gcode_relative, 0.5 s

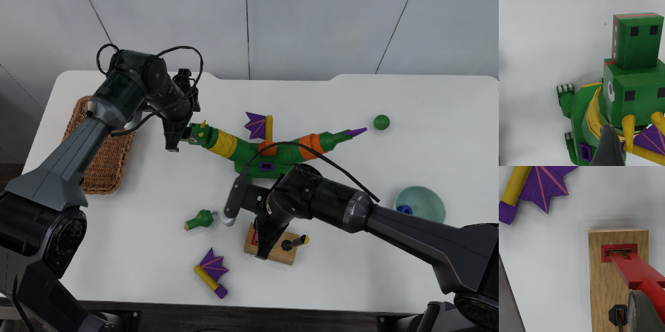R 203 -11 175, 6 22 -97, 96 -29 0, 18. L 403 142 244, 22 -17 -96, 97 -11 24, 56. Camera -3 -1 855, 44 3 -90, 1 -100 -3

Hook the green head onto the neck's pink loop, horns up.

T1 G91 G1 X-0.1 Y0.4 Z-8.1 A0.1 B0.1 C0.1 S0.0
T2 G91 G1 X0.0 Y0.0 Z0.0 A0.0 B0.0 C0.0 S56.7
